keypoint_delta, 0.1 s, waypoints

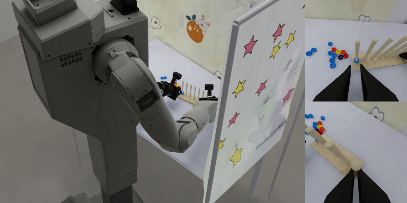R 289 1534 1598, -1 67 75, 100 1 1, 7. L 140 1515 1670, 56 59 58, 73 -1 -69, 23. Base. Camera 1563, 0 69 72, 100 0 0

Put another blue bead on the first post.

R499501501503502498494502498 L479499513501502493503502495 B499500500
